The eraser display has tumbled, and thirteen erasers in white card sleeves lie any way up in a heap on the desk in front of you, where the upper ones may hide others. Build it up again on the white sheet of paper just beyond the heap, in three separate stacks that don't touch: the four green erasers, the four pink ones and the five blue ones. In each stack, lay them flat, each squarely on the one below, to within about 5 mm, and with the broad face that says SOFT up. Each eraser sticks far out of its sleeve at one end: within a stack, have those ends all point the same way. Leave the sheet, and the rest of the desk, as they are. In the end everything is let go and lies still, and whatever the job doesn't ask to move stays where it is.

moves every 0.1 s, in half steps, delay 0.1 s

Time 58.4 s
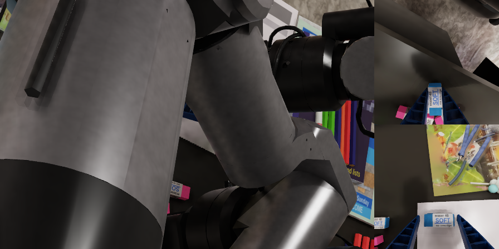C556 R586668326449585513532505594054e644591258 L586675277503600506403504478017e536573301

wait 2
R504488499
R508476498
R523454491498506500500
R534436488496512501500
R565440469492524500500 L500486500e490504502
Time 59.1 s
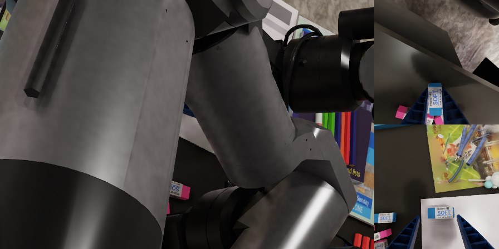C556 R591660324450585514537507593054e652589253 L586675277503600506403504478017e536573302

R585450450488534501500 L500472500e487496507
R605466438489534498500 L502448510499476496500
R608472433490532500500 L502430520501454496500
R608476431490532500500 L505442540505426493500
R608478433490532500500e556478403 L505462550506404489500
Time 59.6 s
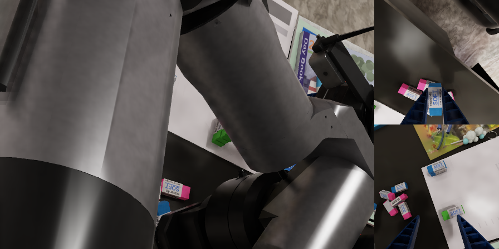C556 R616651309455587520564516575054e670582237 L586662281503600508416507446017e532571303

R595478440492526502500e543478415 L501478561503398487500
R582480447494524501500 L502484565503398487500e462528502
R556484465496516501500 L502490573503396485500e463534498
R534490478496510501500 L502494573500398482500
R515494493 L500494584502398481500
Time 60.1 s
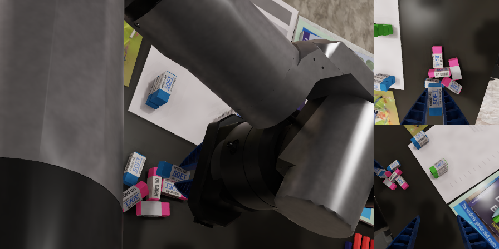C556 R634647298458588522576520562054e679576221 L587658298506599515499515401017e524575304

R504496499 L501494588502396481500
R498496502 L500494590500398480500
R498496502 L498494595500398480500e479530490
R498496502 L500492582500408480500e485532489
R498496502 L500494566500420480500
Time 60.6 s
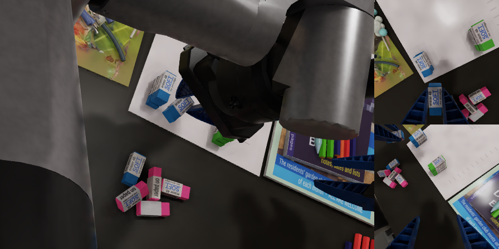C556 R634646297458588523576521561054e680575220 L587656320507597522581507442017e519580303

L502494545501446485500
L500496527500468492500
L501498512499486496500
L499500506
hold
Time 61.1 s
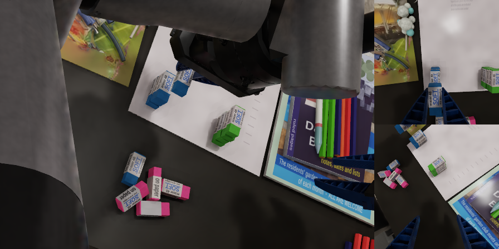C556 R634646297458588523576521561054e680575220 L587655327508597524595500467017e518583302

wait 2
L501512504502500498500
L504526507
L499540506502498498500
L499546504
L496538501
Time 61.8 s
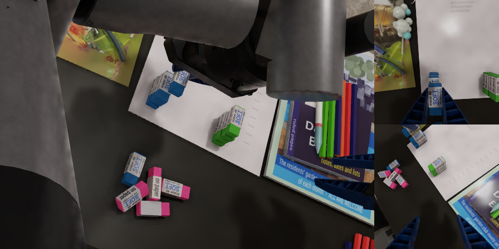C556 R634646297458588523576521561054e680575220 L588662328511596525595498468017e518585301

L498526500
L500514500
L498508500
L500504500500502500514
L500504500500502500513
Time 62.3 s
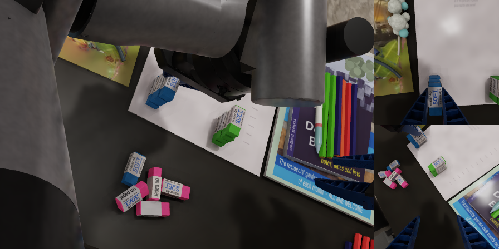C556 R634646297458588523576521561054e680575220 L588665329511596525595498468021e518587300

L498502500500500500508
hold
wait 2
L498488498
L497474497
L492456475493500504500
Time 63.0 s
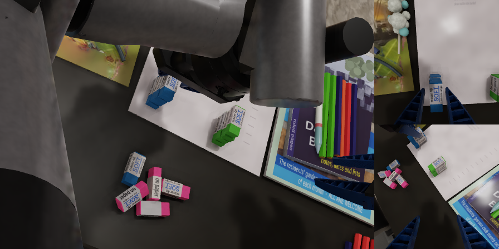C556 R634646297458588523576521561054e680575220 L587664328510596524595498468028e517587300

L488444454487500505500
L482478420479500507500
L472518393474500510500
L470534394475500510500
L475532405481502508500
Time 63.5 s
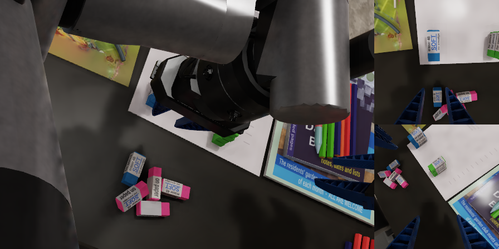C556 R634646297458588523576521561054e680575220 L581662307503600506595499469028e515587300

L482520436487502505500
L489512457490500502500
L494504483
L499500494
hold
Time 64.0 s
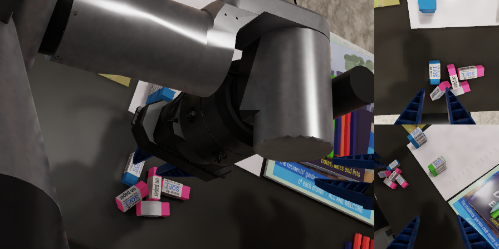C556 R634646297458588523576521561054e680575220 L579665297500600499595499469028e514591298

hold
L500514500
L500528502502502500500
L500544500
L500550498
L500538498
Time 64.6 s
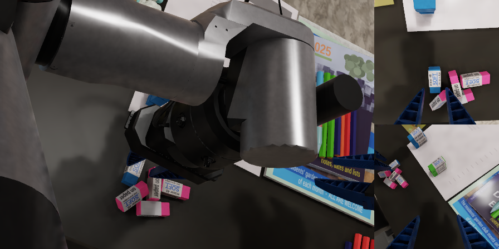C556 R634646297458588523576521561054e680575220 L579673297501600500595499468028e514593297

L500524498
L502512500
L500506500
L500502500500500500482
L500502500500500500482
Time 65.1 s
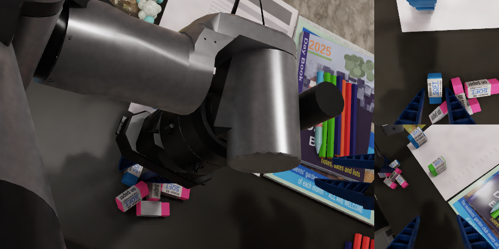C556 R634646297458588523576521561054e680575220 L579676297500600499595500468021e515594296

L500502500500500500490
L500502500500500500494
L500502500500500500494
L500502500500500500494
L500486500500500500504
L500470500
L508432519
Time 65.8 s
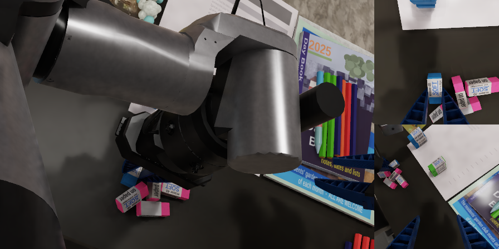C556 R634646297458588523576521561054e680575220 L578674296500600499595500468017e516592297

L515404538
R489508498502492500473 L528414582
R479514497504486499473 L536438615
R455532490507472496485 L533456612504498499500
R431544487511458495500 L532464589
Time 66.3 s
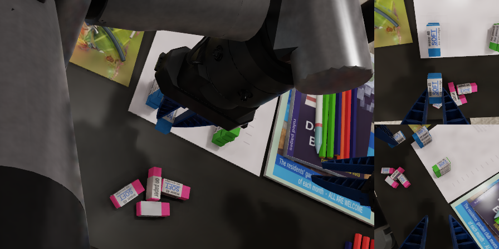C556 R630649297457588521569517570028e678579222 L584657316500600500595500467017e521583302

R405556480514444497500 L521474557
R395564478518436498500 L514478536
R401560479516444498500 L509488514
R416552484512454499500 L508492507
R444534490508468500500 L504494501
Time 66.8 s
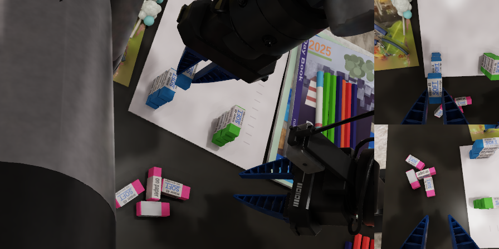C556 R606663292451586510526504597028e671588228 L586653325500600500595500468017e527578303

R468524493506480501500 L504494501
R489512498504490499500 L504494501e503486505
R498506498 L504496501e503486505
R502504500 L497498505
R502504500
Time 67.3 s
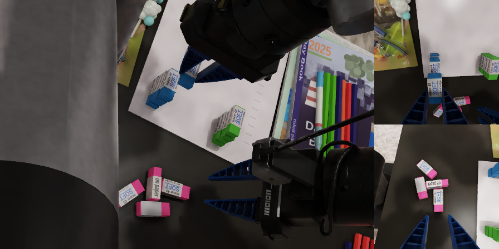C556 R601665292449586508517501599028e668591230 L587653325500600500595500468017e527577303

R504504499
R504504499
R502504498
hold
hold
hold
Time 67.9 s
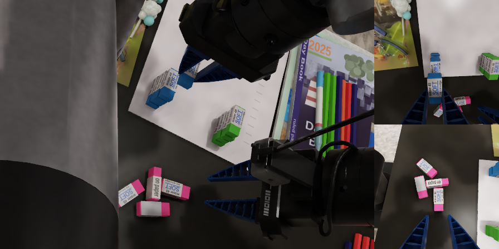C556 R601666292450586508517501599028e667592231 L587653325500600500595500468017e527577303

R492512502 L502512498
R484524503 L502526498
R474536504 L499542496
R472542504 L497550497498498500500
R478532501 L497540495
R486520501 L497528497
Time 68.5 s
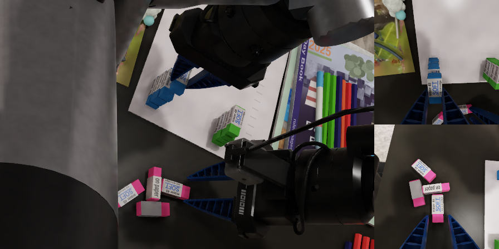C556 R597674292450586508517501599028e664595233 L587661325501600500595499469017e528580302

R494510501 L500516498
R496506499e504492507 L497510497
R498502500500500500482e506488509 L499506496500500500514
R502500502500500498482 L500504498500500500513
R500498502500500500491 L498504498500500500508
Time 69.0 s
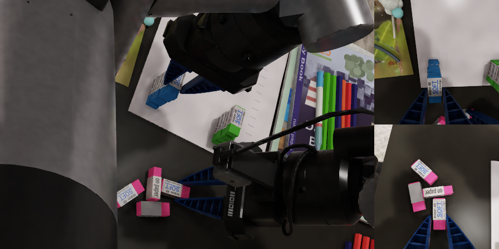C556 R596676292450586507517501599017e663595234 L587663325501600500595499469028e528581301

R500498502500500500494 L498504498
R500500502500502500494 L498504498
R500500500500502500494
R498500500500500500504
hold
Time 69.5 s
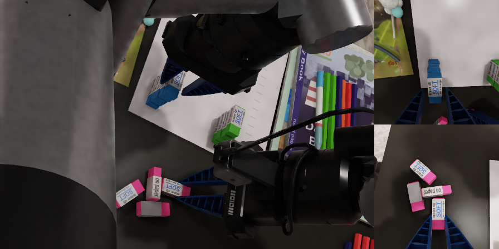C556 R596676293450586508517501598017e663595234 L587663324501600500595499469028e527581301

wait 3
L500488500
L500474500
R502482500 L486448503
R506466499 L472428504
R508456510499522494500 L430442509
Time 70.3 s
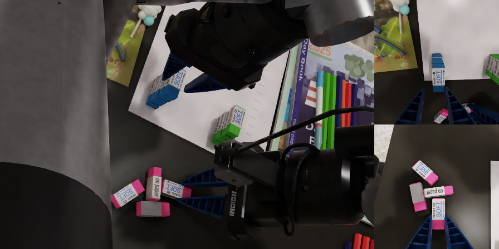C556 R596673292450586507517502599017e664595234 L583655324500600500595500469028e520579303

R508456517493542487500 L398462510
R501466524493558485500 L373484508
R501478533493572485500 L374492505
R496486536497584486500 L388494504
R493488543499592488500 L407492504
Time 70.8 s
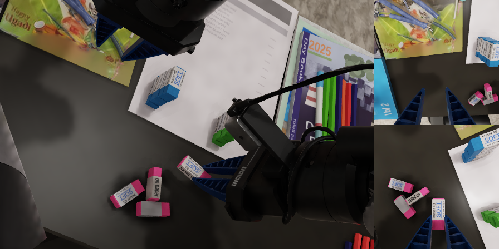C556 R599666299473593524572503570017e660596236 L554650326500600500595500469028e497575304

R491492551507602492500 L439492503
R491494561513608495500 L462492502
R491498553519598502500 L485494499
R492498549521588503500 L496496501
R494500530515560503500
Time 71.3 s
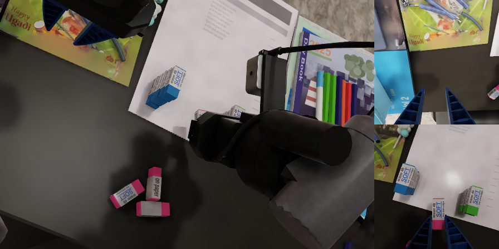C556 R599665313510589545598498483017e642607240 L545648327500600500595500469028e486573301

R494498518511534504500
R502500508506516501500
hold
hold
hold
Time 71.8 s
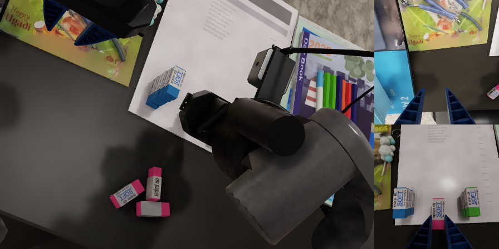C556 R598665316516586548595500468017e634610241 L545648327501600500595499469028e486573301

hold
R503512505502500500500
R505524513504498499500
R505538513505496497500
R507546511505496497500
R504538501
R504526499
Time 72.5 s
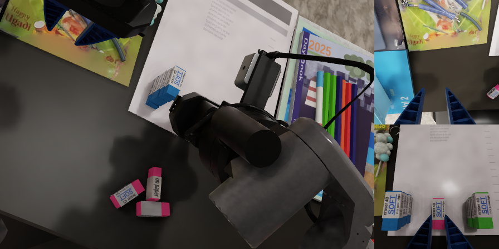C556 R599673319516584551596500471017e634611239 L545648327501600500595499469028e486573301

R502514500
R500506500e508494508
R500502500500500500514e508492510
R500500502500500500514
R500500502500500500509
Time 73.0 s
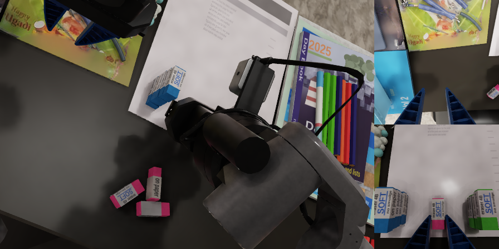C556 R599675318516584551595500470028e635611240 L545648327501600500595499469029e486573301

hold
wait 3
R499486496 L510504492500498500493
R498472492 L521508483498496500493
R507444486 L547520463498494500495
R520422479501498504500 L565528451498490500500
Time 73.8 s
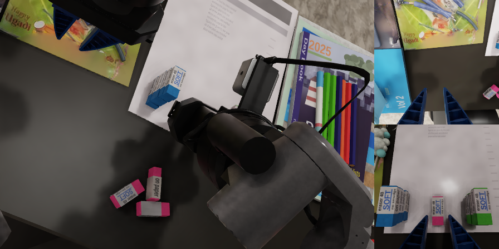C556 R599669316516585550596499470029e639609238 L550650324501600500596499473022e491575302

R555414469502496508500 L585534432498488500500
R587418460500498508500 L596536425498486502500
R615442456499500506500 L603538418498488500500
R621458457501498506500 L599540421498486500500
R615472456501498504500 L587536429498488502500
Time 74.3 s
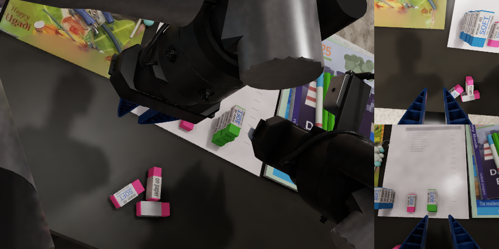C556 R620652306508586550597506475029e657602228 L574659305501600499599499487022e508584301

R602476463501500504500 L576530438498490502500
R570482472 L551522460500492502500
R544484484500500500500 L531516475500496500500
R515490493 L512508489e515494501
R508494498e498504492 L503504495e505490505
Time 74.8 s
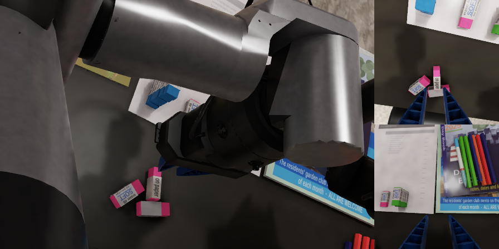C556 R636648300506586551597508476029e671593215 L586663295501600498600499493022e521589299

Re495508495
hold
hold
hold
L500516498
L501530496
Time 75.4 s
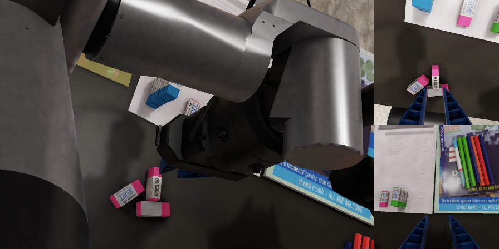C556 R636648300506586551597508476029e671594215 L586664296501600499600499493022e521589299

L500544492
L498550492
L497540495
L499526496
L501514496
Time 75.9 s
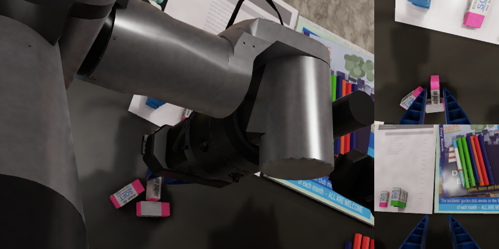C556 R636648300506586551597508476029e670594214 L586674295500600499600499493022e522591297

L499508496
L499504496498500500485
L500504498498500500485
L499502496500500500494
hold
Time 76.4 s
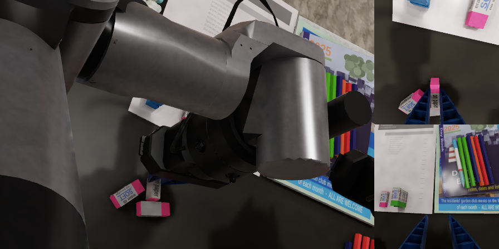C556 R636648300506586551597508476029e670594214 L586674295500600498600500493011e522592296

L499502496
hold
hold
R494498501498504509523 L500486498
R488496503498506517523 L500470500
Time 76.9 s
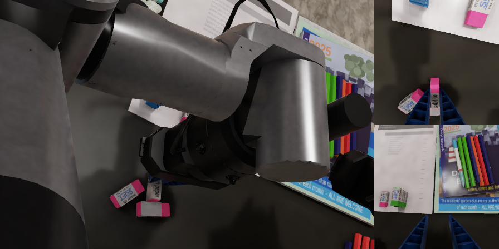C556 R635648300504586550596510475039e670594215 L586674294500600498600500493011e521592297

R474492510494512536513 L508450510512496491500
R461488511489518554500 L515438519525492484500
R451478519481526570500 L524436525541488472500
R441476519473530580500 L533434536553484464500
R440472526466528577500 L534440533554486459500
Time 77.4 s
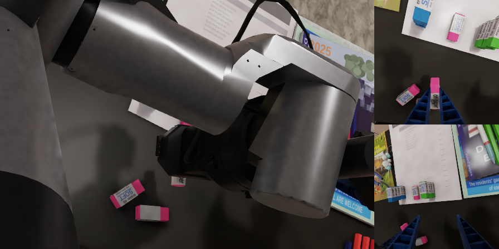C556 R622644302465585539573551454052e669595217 L591659300517595527598482501011e516590298

R440474524459526575500 L541444538556486457500
R452476523462520560500 L536450535549488461500
R461480519466514549500 L535452527541492464500
R472486514478508531500 L523466520527494475500
R484492510487504517500 L512480508515498486500e497520486
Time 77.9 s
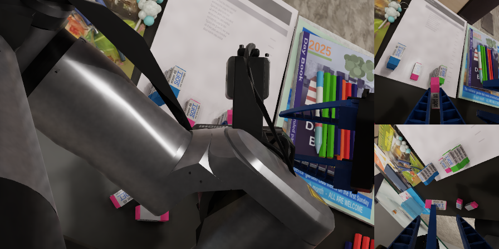C556 R610639306431568523535559427052e664598226 L600647309540566564587450497011e513595295

R493494504493502508500 L505488505509498494500e496514491
R498498502
hold
hold
hold
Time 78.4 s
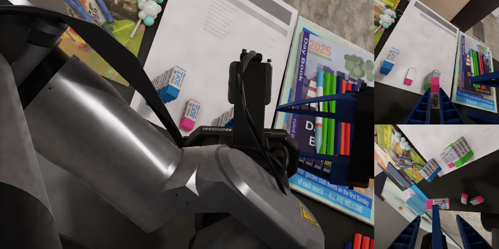C556 R609639306429567521532558425052e662599229 L601645309541562567585448496011e513597294

R489510505
R477520509502500500500
R467530509
R463536510502500500500
R471528507
R482520502
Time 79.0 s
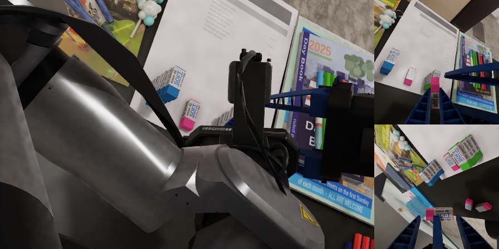C556 R602645309429566523532559426052e659602230 L601645309541562567585448496011e513597294

R492510502
R496506499
R498504500500500500483
R498504500500500500483
R500504500500500500491
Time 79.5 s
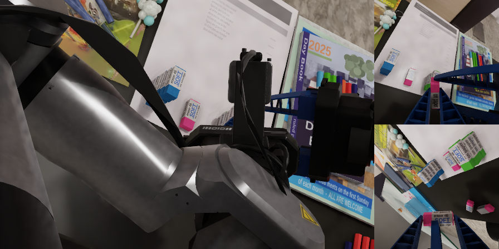C556 R601646309429566523532559426044e658603230 L601645310541562567585448496011e513597294

R500502500500500500492
R500502498500500500492
R500502498500500500493
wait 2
L502500500500502498512
L502500498500502498512
L493490489500500500508
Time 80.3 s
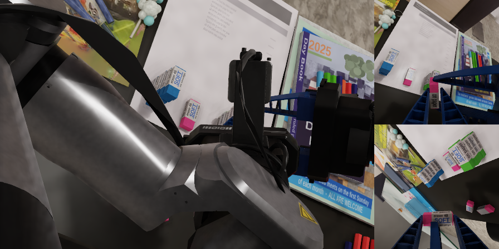C556 R601646309429566523532559426044e657603230 L601645310542562566585447495021e512597294

L485484481
L475480461481492488506
L465480444464482475506
R501502504507492494490 L461504451443466464500e424542453
R501504504514486489490 L464530459425456455500e403550433
